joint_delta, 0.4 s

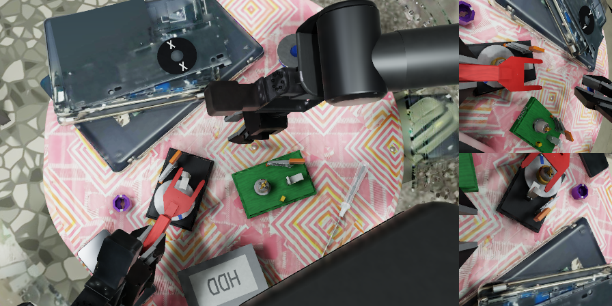R joints -48 -47 77 -117 -44 55 10, 347 -65 110, 14 45 -88, 96 -28 1, 30. L joints -4 79 -60 -133 40 17 8, 231 153 114, 38 -57 -73, -83 -56 0, 20. Camera 153 42 910, 19 -9 -98, -44 -90 0

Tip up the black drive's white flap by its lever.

R547688459530474633392470 L574601450615450268465489
